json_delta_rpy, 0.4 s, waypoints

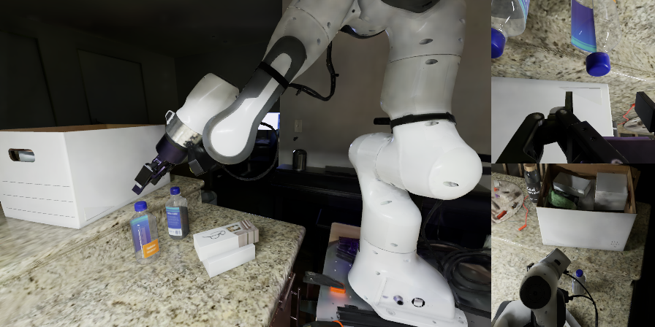R 577 198 229, 64 21 -74, -32 95 0, 65. Camera 109 525 407, 44 -87 -24, -89 -45 -2

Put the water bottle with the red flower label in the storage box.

{"arm": {"position": {"x": 22.4, "y": 9.0, "z": -61.7}, "rotation": {"roll": -0.4, "pitch": 0.8, "yaw": 0.5}, "grip": 0.73}}
